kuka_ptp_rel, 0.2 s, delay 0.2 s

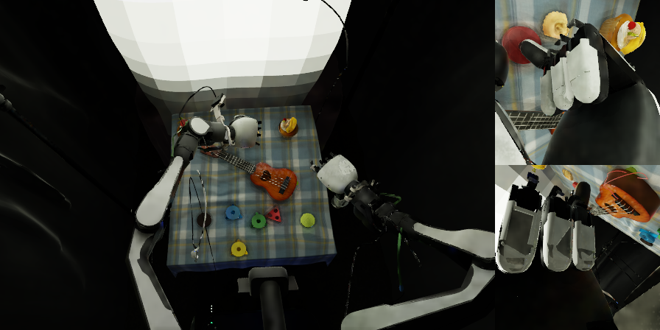R joints -55 -39 47 6 43 -73, 403 -220 67, 2 42 -91, -87 -44 -22, 93, tips 37 135 71, 40 13 87, 26 79 3, 39 82 -12, 57 74 -22. L joints 16 -100 126 113 -56 12, 603 51 34, 23 20 -95, 6 -98 -20, 14, tips 24 -92 78, 24 -55 82, 19 -76 14, 35 -76 4, 52 -75 -7. Camera 71 33 1095, 37 -2 -93, -6 -100 -1

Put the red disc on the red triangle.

L: PTP_REL {A1 0.00, A2 0.08, A3 -0.14, A4 0.00, A5 0.06, A6 -0.01}
L: GRIP(10.6)
